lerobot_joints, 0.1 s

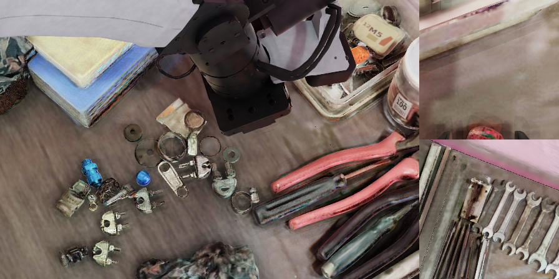R joints -14 78 99 -84 -6 -12, 277 -283 317, 46 -1 -89, -2 -100 0, 98. L joints -23 111 69 -34 3 12, 364 68 23, 21 -14 -97, -57 -82 0, 30. Camera 53 -134 819, 29 25 -92, 63 -78 -1
{"right_j1.pos": -13.9, "right_j2.pos": 78.2, "right_j3.pos": 99.1, "right_j4.pos": -84.3, "right_j5.pos": -5.8, "right_j6.pos": -11.9, "right_grip.pos": 100, "left_j1.pos": -22.5, "left_j2.pos": 111.3, "left_j3.pos": 69.5, "left_j4.pos": -34.0, "left_j5.pos": 3.1, "left_j6.pos": 11.9, "left_grip.pos": 30}

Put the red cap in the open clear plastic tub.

{"right_j1.pos": -13.9, "right_j2.pos": 78.2, "right_j3.pos": 99.1, "right_j4.pos": -84.3, "right_j5.pos": -5.8, "right_j6.pos": -11.9, "right_grip.pos": 100, "left_j1.pos": -22.6, "left_j2.pos": 113.3, "left_j3.pos": 69.5, "left_j4.pos": -33.5, "left_j5.pos": 3.1, "left_j6.pos": 12.2, "left_grip.pos": 25}
